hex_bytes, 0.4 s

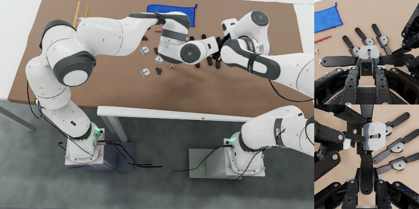R 297 965 653, -21 96 19, 44 -9 90, 24. L 224 944 670, 30 76 58, 88 1 -47, 23. Camera 1114, 1 93 37, 100 -1 0

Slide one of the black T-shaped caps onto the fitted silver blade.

800800800800800800FE97F280E8107F58097F6FF0
